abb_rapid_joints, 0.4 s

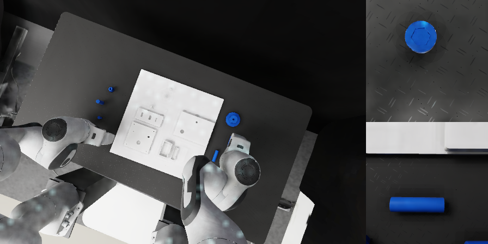R joints 10 11 -18 -153 11 163 -63, 408 -324 80, 0 0 -100, 100 0 0, 77. L joints -4 17 1 -166 11 183 32, 319 222 18, -1 0 -100, 0 -100 0, 60. Camera 448 -132 910, 4 2 -100, 35 -94 0
T_ROB_R: MoveAbsJ [10.1,10.7,-18.2,-152.8,10.8,162.6,-63.1], vmax, fine, tool0;
T_ROB_R: g_MoveTo 76.6;
T_ROB_L: MoveAbsJ [-3.6,16.8,1.2,-165.9,10.8,182.6,31.9], vmax, fine, tool0;
T_ROB_L: g_MoveTo 60.4;

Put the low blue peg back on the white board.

T_ROB_R: MoveAbsJ [10.0,11.4,-17.2,-152.7,11.9,163.2,-63.3], vmax, fine, tool0;
T_ROB_R: g_MoveTo 78.0;
T_ROB_L: MoveAbsJ [-3.5,16.8,1.0,-165.9,10.8,182.6,31.9], vmax, fine, tool0;
T_ROB_L: g_MoveTo 20.6;
